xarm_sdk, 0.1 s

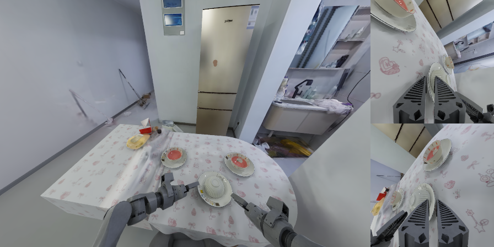R 293 -242 62, 72 23 -65, -39 -65 -66, 25. L 370 -39 50, 48 -74 -47, -11 -58 81, 25. Base. Camera 47 24 696, 84 -1 -55, -1 -100 0
right.set_servo_cartesian([293.4, -241.6, 62.2, -134.8, -22.3, -52.0])
right.set_gripper_position(174)
left.set_servo_cartesian([370.4, -39.1, 49.9, 120.2, -20.9, 21.2])
left.set_gripper_position(180)
base.move(0.0, 0.0, 0.0)

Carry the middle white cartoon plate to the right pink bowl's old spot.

right.set_servo_cartesian([296.2, -241.1, 52.4, -134.7, -22.0, -53.3])
right.set_gripper_position(185)
left.set_servo_cartesian([373.2, -43.3, 43.1, 120.3, -20.8, 21.2])
left.set_gripper_position(186)
